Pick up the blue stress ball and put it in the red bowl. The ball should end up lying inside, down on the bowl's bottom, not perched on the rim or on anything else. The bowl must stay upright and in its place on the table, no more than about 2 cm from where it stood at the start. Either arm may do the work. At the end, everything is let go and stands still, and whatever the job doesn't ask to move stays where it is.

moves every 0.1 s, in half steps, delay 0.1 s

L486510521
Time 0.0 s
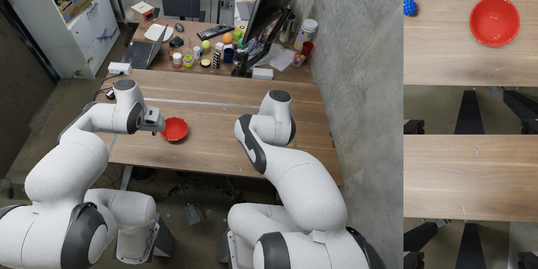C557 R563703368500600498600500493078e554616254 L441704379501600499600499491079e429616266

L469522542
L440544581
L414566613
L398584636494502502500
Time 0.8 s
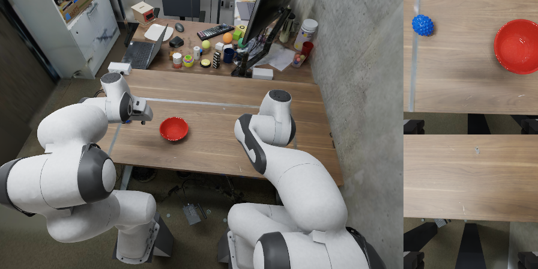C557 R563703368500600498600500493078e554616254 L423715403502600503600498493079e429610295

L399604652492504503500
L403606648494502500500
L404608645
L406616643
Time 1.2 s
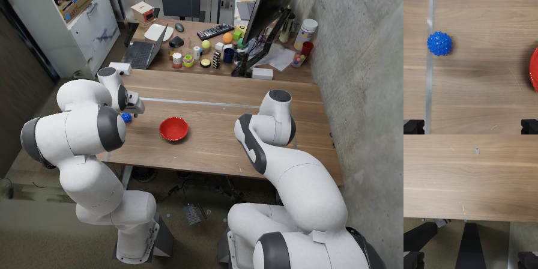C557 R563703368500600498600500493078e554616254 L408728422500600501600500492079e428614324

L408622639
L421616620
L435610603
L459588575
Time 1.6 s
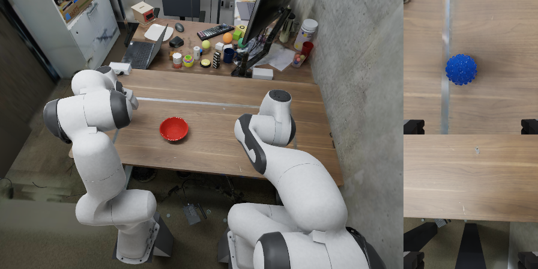C557 R563703368500600498600500493078e554616254 L395743439499600500600501493079e426625346

L476568556
L491542535
L498524522
L499512514
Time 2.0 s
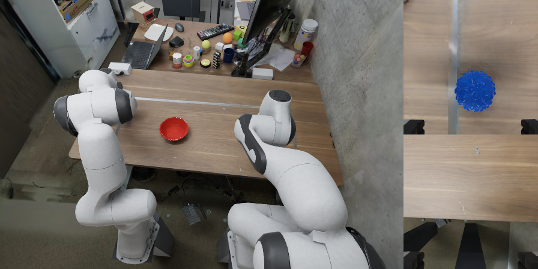C557 R563703368500600498600500493078e554616254 L391752446499600499600501492079e423633355

L501508510
L501510508
L500510506
L500512506
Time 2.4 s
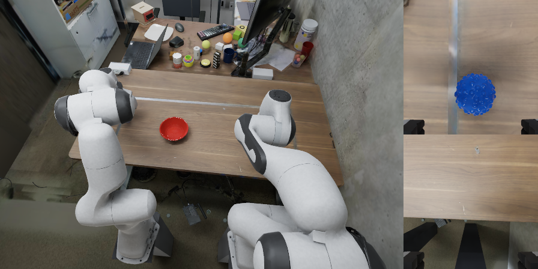C557 R563703368500600498600500493078e554616254 L391752447499600499600501492079e423633356

L498510504
L498508504
L500506504
hold
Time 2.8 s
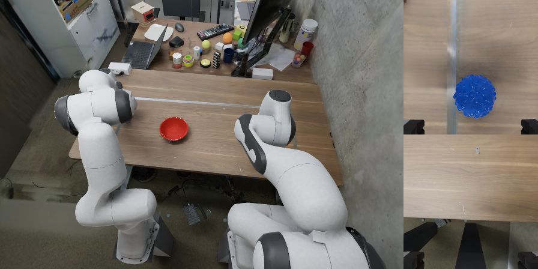C557 R563703368500600498600500493078e554616254 L390753447501600499600499492079e423634357

hold
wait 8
L502516502
L506536506
L509564507
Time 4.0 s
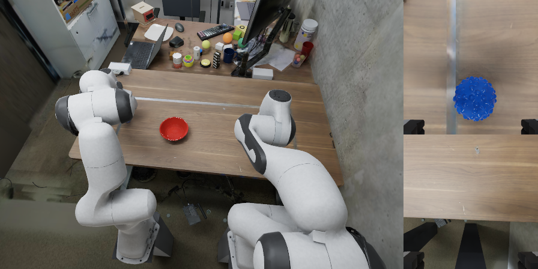C557 R563703368500600498600500493078e554616254 L391754448501600500600499492079e423635357

L509586509
L507592508
L503586510
L499564510
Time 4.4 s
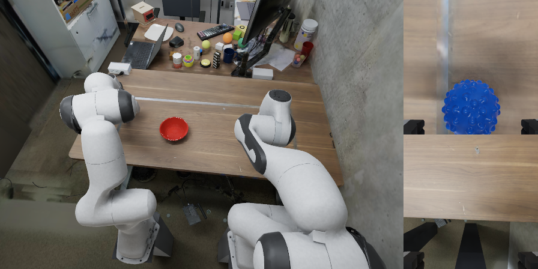C557 R563703368500600498600500493078e554616254 L392764448500600499600500492079e423639361

L497544510
L497524510500502500495
L499512510502502500495
L499506508502502500491
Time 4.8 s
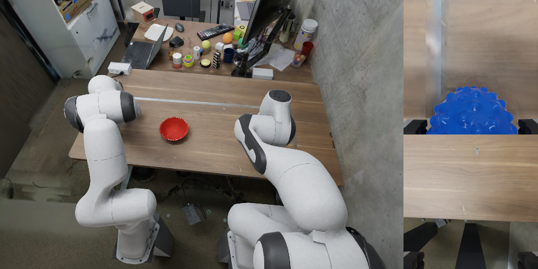C557 R563703368500600498600500493078e554616254 L392771448500600499600500492072e422644365

L501504508500502500491
L500504506500500500495
L500504504500500500491
L500504504500500500491
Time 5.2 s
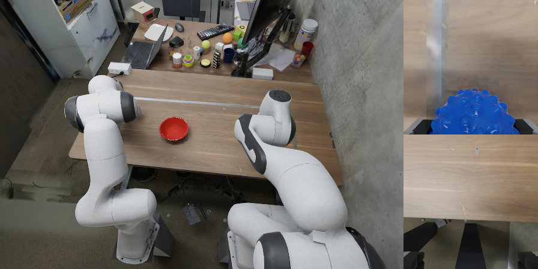C557 R563703368500600498600500493078e554616254 L392771449500600500600500492058e422644365

L500504504500500500491
L500484502500500500491
L502462502500500500495
L508430499500500500491
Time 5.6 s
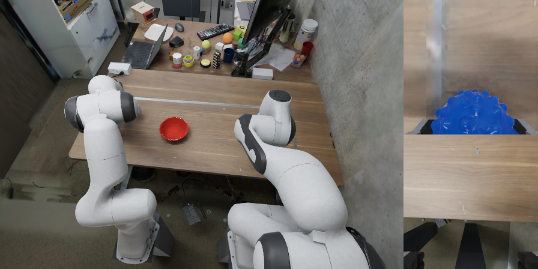C557 R563703368500600498600500493078e554616254 L392771449500600500600500492050e422644365

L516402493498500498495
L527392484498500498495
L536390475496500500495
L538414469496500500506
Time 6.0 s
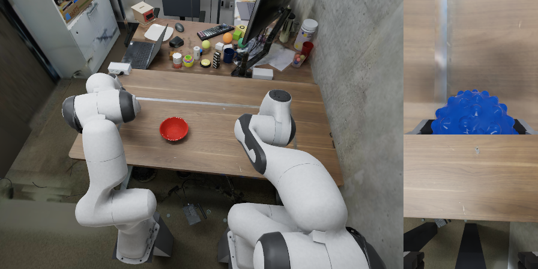C557 R563703368500600498600500493078e554616254 L393762452501600501600499491050e422641362

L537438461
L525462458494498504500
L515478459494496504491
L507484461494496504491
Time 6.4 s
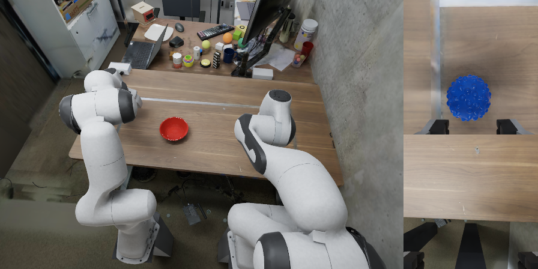C557 R563703368500600498600500493078e554616254 L397755452502600502599498489040e424636359

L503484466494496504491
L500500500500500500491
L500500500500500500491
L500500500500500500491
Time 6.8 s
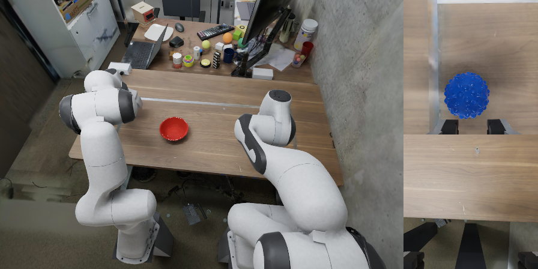C557 R563703368500600498600500493078e554616254 L397755451502600502599498489014e424636358

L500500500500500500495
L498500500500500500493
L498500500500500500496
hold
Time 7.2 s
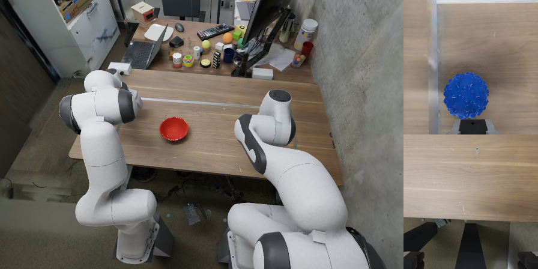C557 R563703368500600498600500493078e554616254 L398755451503600502599498489000e424636358

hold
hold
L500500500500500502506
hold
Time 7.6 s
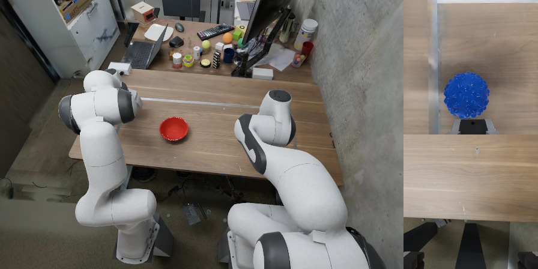C557 R563703368500600498600500493078e554616254 L397755451503600502599497490000e424636358

L499500508500500502540
L495500514500500502540
L493504521498500502540
L492510525498500502540
L493530521496500502532
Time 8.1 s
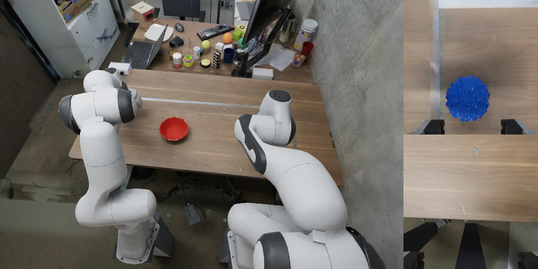C557 R563703368500600498600500493078e554616254 L397754453502600503599498489052e424636359

L495548512494498502519
L494568506494498502500
L496580506
L497578508
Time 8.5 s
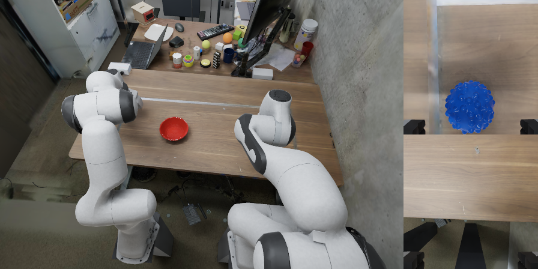C557 R563703368500600498600500493078e554616254 L397759454502600501599498489078e424640362

L497572508
L497554510
L497540510
L497524510498498502500
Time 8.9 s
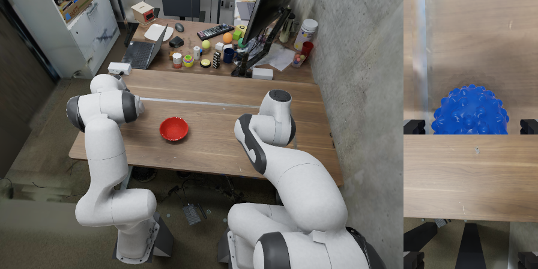C557 R563703368500600498600500493078e554616254 L397769454501600500599499488078e423645365

L499516508
L498510506
L498508504
L498506504
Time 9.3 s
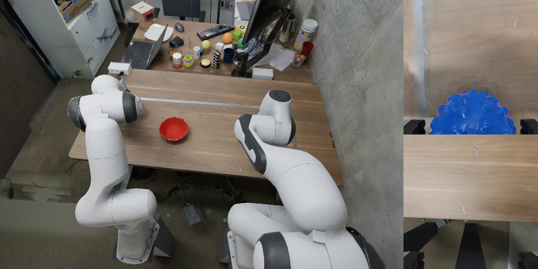C557 R563703368500600498600500493078e554616254 L396771454501600500599499488078e423647367

L498506504
L498506504
L498508502
L500506502
L500504500
hold
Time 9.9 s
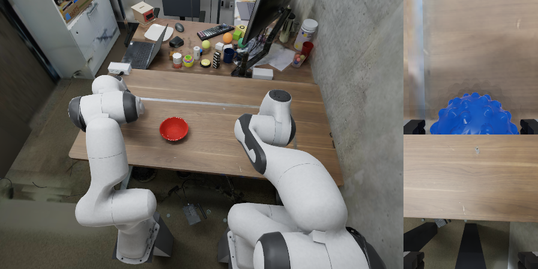C557 R563703368500600498600500493078e554616254 L396772455501600500599499489078e423647367

hold
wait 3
L500498498500500500495
L500498498500500500495
L500498498500500500490
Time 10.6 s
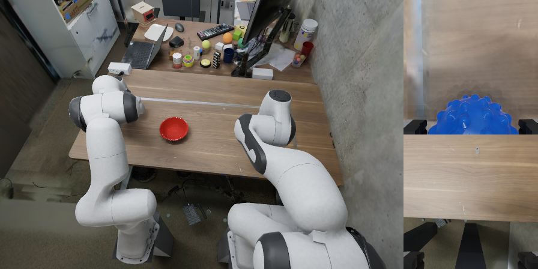C557 R563703368500600498600500493078e554616254 L396772455501600500599499489071e423648367

L500498498500500500490
L500498498500500500495
L500498498500500500490
L500498498500500500490
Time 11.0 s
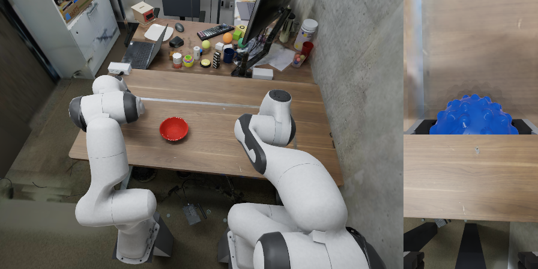C557 R563703368500600498600500493078e554616254 L396772455500600500599500489057e423648367

L500498498500500500490
L500498500500500500490
L500498500500500500495
L502498500500500500495
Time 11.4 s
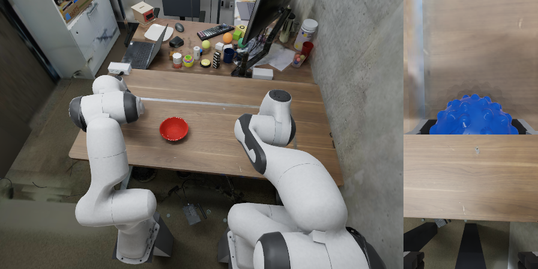C557 R563703368500600498600500493078e554616254 L396772455500600499599500489050e423648367

L502476500500500500495
L502456498500500500505
L508424495
L514398493
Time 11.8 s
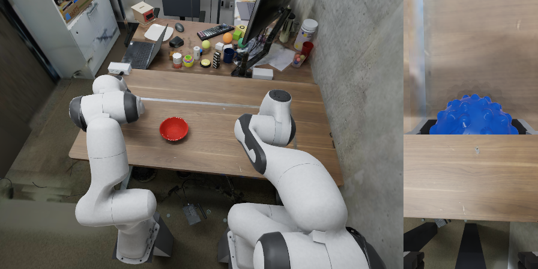C557 R563703368500600498600500493078e554616254 L396770455500600499599500489050e423647367

L525396486
L532404476
L532434470
L530458466
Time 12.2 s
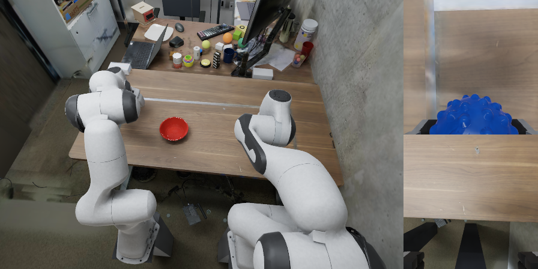C557 R563703368500600498600500493078e554616254 L399757456500600500599500489051e425640362

L518480471
L508492475
L503494482
L501494484
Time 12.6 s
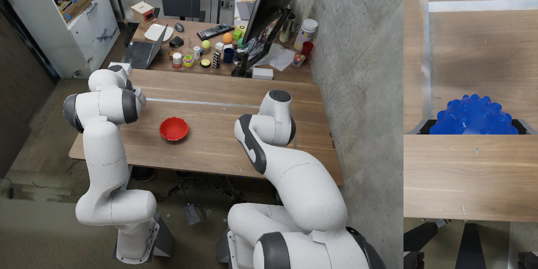C557 R563703368500600498600500493078e554616254 L402754454501600499599499489051e426637359

L501492486
L501492488
L501492492
L502494496
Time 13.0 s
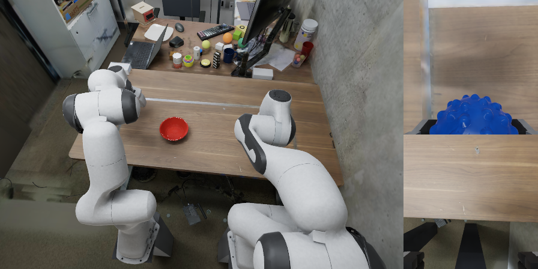C557 R563703368500600498600500493078e554616254 L402753453500600499599500489051e426636359

hold
hold
L500504504
L500504504
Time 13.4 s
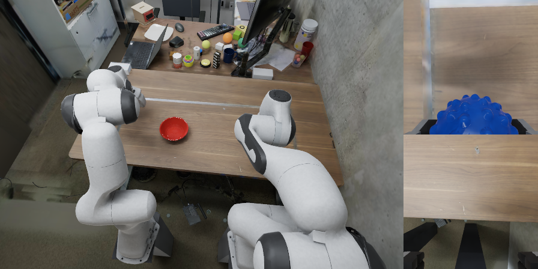C557 R563703368500600498600500493078e554616254 L402752452500600499599500489051e427635358

L500504504
L500504504
L500504504
L500504504
L500504504
L526496494
L551488484
L600478463
